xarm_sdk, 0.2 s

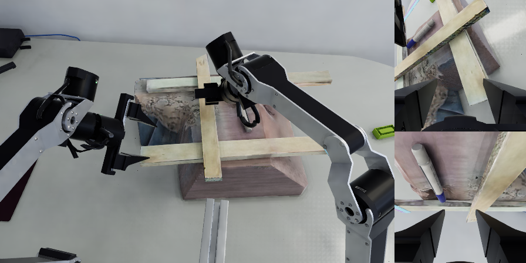R 435 -12 229, 62 12 -78, -20 98 -1, 50. L 281 155 223, 35 -63 -69, -83 14 -54, 68. Camera -113 4 777, 61 6 -79, 10 -99 0
right.set_servo_cartesian([435.4, -11.6, 229.1, -179.4, 38.8, -168.2])
right.set_gripper_position(483)
left.set_servo_cartesian([281.2, 154.7, 223.0, -141.9, -28.2, -120.2])
left.set_gripper_position(660)

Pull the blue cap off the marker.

right.set_servo_cartesian([461.5, -27.3, 232.5, -180.1, 39.9, -169.0])
right.set_gripper_position(476)
left.set_servo_cartesian([282.5, 159.3, 227.7, -133.9, -22.8, -127.1])
left.set_gripper_position(606)
